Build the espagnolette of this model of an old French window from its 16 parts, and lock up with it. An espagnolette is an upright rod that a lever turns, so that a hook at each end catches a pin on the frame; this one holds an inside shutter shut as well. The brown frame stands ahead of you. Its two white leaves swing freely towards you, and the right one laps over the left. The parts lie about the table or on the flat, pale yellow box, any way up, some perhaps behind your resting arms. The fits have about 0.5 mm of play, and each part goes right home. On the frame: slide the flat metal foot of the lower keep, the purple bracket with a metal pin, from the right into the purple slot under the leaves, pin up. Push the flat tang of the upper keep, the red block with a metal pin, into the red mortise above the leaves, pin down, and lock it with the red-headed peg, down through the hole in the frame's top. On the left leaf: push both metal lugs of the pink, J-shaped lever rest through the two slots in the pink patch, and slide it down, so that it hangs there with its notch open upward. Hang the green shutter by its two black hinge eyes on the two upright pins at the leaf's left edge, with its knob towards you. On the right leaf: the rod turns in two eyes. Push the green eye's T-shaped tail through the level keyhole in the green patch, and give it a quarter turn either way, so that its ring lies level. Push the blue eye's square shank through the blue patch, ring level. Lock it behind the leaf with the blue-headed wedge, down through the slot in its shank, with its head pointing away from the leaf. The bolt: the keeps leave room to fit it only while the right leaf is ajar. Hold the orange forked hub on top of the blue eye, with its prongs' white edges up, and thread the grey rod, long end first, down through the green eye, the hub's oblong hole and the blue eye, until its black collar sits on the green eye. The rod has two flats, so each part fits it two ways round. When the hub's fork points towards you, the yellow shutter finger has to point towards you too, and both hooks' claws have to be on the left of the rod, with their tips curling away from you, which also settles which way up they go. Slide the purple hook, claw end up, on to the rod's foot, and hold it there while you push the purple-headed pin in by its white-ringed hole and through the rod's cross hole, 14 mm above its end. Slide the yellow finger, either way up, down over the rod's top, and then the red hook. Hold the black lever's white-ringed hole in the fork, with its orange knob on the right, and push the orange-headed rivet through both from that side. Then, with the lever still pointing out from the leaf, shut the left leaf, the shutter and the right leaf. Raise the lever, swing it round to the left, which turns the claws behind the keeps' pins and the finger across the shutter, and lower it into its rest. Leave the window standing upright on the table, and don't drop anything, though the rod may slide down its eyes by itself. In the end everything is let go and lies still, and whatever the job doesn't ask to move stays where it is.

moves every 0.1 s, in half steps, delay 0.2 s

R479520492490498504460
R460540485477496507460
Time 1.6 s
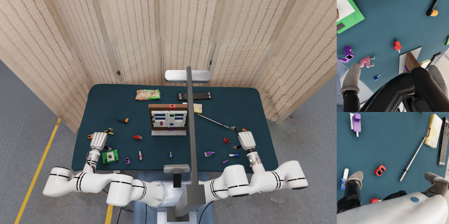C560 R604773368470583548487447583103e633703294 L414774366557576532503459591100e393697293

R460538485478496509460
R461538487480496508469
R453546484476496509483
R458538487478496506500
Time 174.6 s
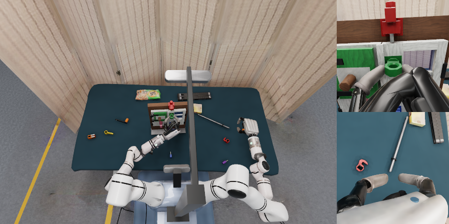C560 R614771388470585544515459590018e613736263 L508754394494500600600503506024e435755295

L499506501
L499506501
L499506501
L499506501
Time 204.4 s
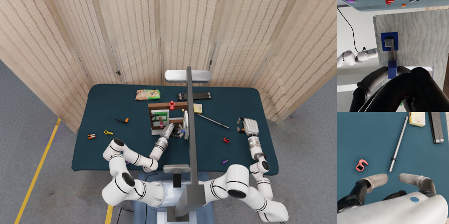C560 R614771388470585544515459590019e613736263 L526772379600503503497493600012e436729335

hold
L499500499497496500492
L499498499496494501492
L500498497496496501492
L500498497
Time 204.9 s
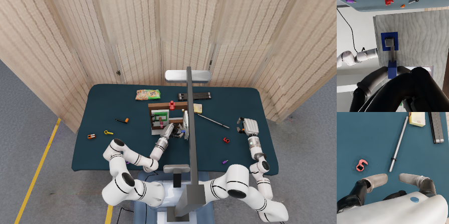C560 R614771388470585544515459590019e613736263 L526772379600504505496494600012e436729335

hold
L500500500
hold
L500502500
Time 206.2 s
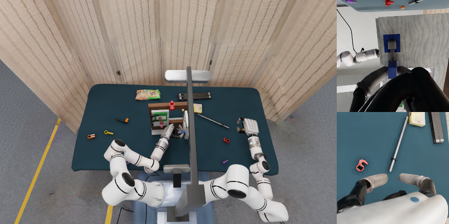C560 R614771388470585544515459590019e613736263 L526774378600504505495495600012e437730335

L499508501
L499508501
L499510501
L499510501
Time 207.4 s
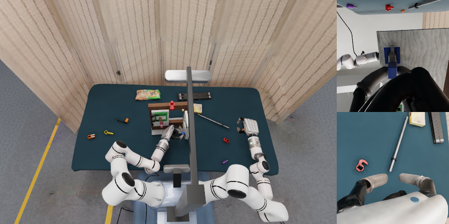C560 R614771388470585544515459590019e613736263 L527778378600504505495495600012e438732334

L497508500
L497506500
L497506500e507496505
L496506501
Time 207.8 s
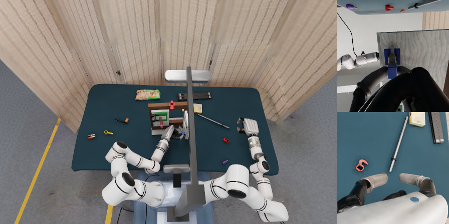C560 R614771388470585544515459590019e613736263 L527779378600504506495495600012e439732334

L497506500
L497506500
L496506501
L496506501
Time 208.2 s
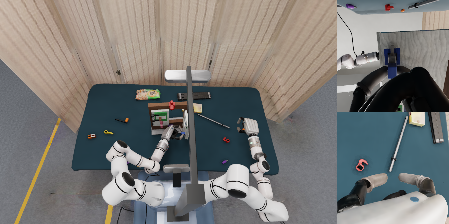C560 R614771388470585544515459590019e613736263 L527779378600503506495495600012e439732334

L497506500
L497506500
L497506500
L497506500
L497506500
R471490504501498507478 L497504500499500501525
R444480507501494513478 L497504500499500501525
R429476508501492516500 L497504500500500500517
R459486505501496510500 L500500500501500499505
R456486505501496510500
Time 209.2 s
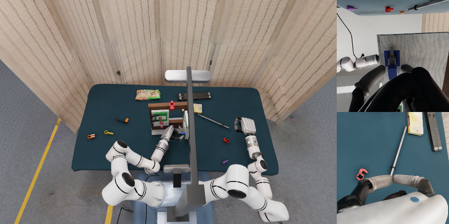C560 R606768389463582543516459590000e614736264 L526779378600504506494495600027e439732334

R442480507501496513500
R426474508502492517500
R456484505501496510500
R457486504501496510500 L489498499
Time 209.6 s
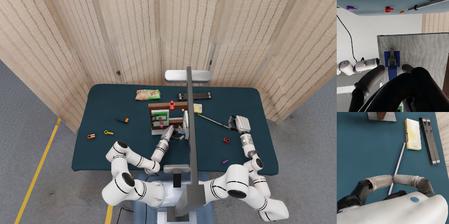C560 R595764390454578543516460590000e614736265 L526780378600504506494495600027e439732334

R442480504502496514500 L477498499
R426474505503494516500e503504516 L470498500
R455484503502496511500e508498512 L482498501
R462488502503494500500 L480498499
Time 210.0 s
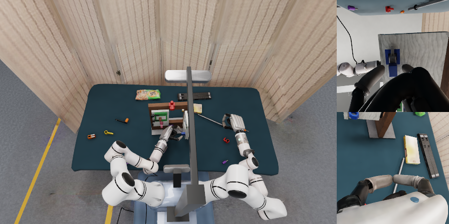C560 R586760391446573542518461590000e613737266 L523779378600504506494495600027e437731334

R445482504502496511500 L473496497
R425472504505492517500 L466498501
R456484502502496511500 L479500500
R456484502505496512500 L480500496501500504508
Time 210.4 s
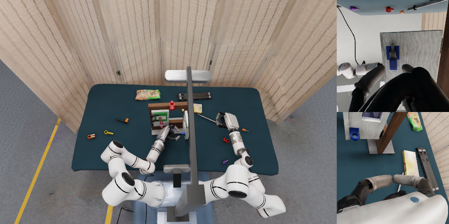C560 R575757391440568542517460590000e613739269 L519779378600504506494495600027e433730333

R442480501506496516500 L478500493501500507508
R426472499508492517500 L472498496501498507505
R455482501504494510500 L482498498
R455484498504494510500 L475500493501498510500
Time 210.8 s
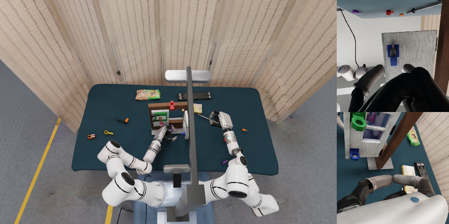C560 R565753392432560542519459589000e608743270 L514779377600507506494494600031e430728333

R441480497506494516500 L462502485503498519500
R425474495509492519500 L454502485503496521500
R456484497505496512500 L469500493501498513500
R458492495504496510500e476514500 L459502494501496516500
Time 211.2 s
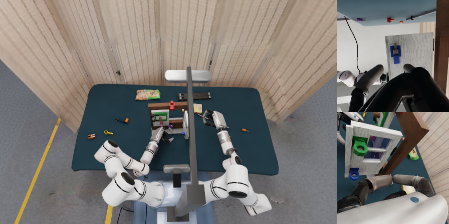C560 R553749391425552541519457588000e603748271 L508779375598516507494492599031e427726333

R445492493505494514500e459520497 L438508489500496527500
R452494492505492509500 L447506492500496521500
R466500493504496510500 L446508500500494521500
R468506491502496509500 L438514503500494527500
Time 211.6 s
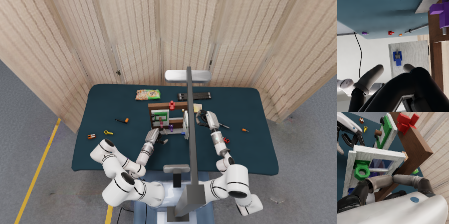C560 R543746390419543540519455587000e595752271 L499780373595530510493490599031e424722333

R471506492503496506500 L445512504499494523500
R476504495 L444512507499494523500
R476506497 L437516508497494527500
R477504499 L443514509499494523500
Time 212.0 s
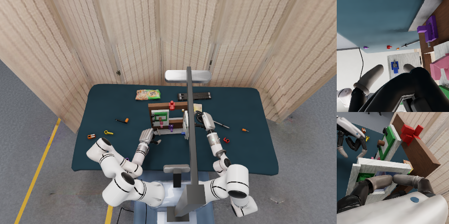C560 R537746388415537538520456588000e590754270 L487783373587548513491489599031e421718333

R479504498 L444512510499496523500
R479502498 L436516513497496527500
R482500498 L441514513497496524500
R480498499 L444516510496496522500
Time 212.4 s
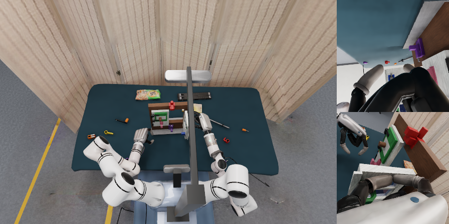C560 R533747388416538538519455587000e591754271 L476786375578561515489489599031e420714333

R479498500e522498524 L439518513496494525500
R480498499e526496528 L441514513497494524500
R482502501 L441512513497496524500
R481502503 L434514514497496527500
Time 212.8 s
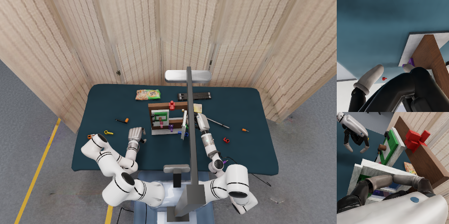C560 R530746388416537539520455587000e592754274 L463790377565574517487489599031e419710334

R481500503e517498531 L441514513497496524500
R484500503e525494537 L443514511496496522500
R486502505 L436514513496496525500
R487502504 L439512513496496525500
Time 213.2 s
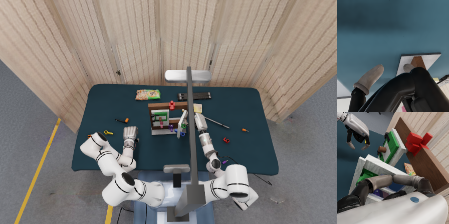C560 R526746389416538539519454587000e595754280 L449793380549586517486489598031e419707335

R490500501e518494529 L441512513495496524500
R493500501e527490535 L437512514496496525500
R493502501 L440510511496496522500e492500494
R505502493 L441512510495496524500e489504491
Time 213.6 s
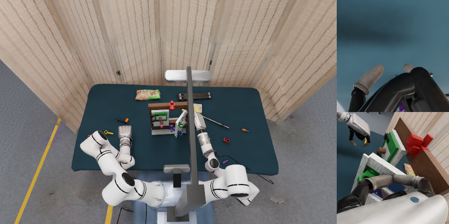C560 R525746390416538539519454587000e598752284 L436796382532594515485489598031e419705336

R513502485e534480507 L434514511495494524500
R519502485e541476509 L440512508495494521500
R522506491499502496523 L442512507493494522500
R526510496497502497523 L437512511493496525500e489512488
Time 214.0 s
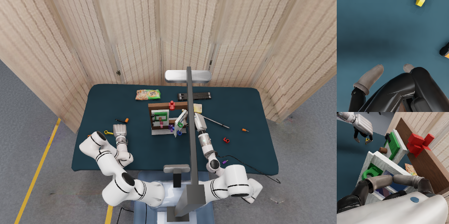C560 R526747388416537538519455587000e602750286 L424798384517598513484490598031e418706335

R526514498496504498516 L441510510493496522500e482516484
R538526506495506494506e524482503 L442512507493494520500
R550538511492510494500e528478504 L437512508495494524500
R550540514492510491500 L443510506493496522500e491522487
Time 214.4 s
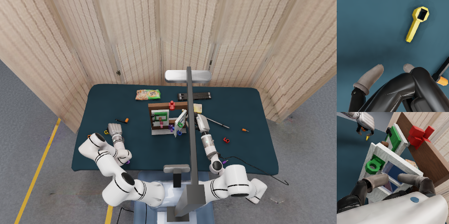C560 R532750387417540539521457588016e607747285 L410800386497600508482492598031e417708333

R549538512492508491500 L449510506493498520500e485522481
R556540514490510492500 L443510506495496518500
R562544514489512491500 L442510504492494521500
R538528509495508494500 L466508501495496513500
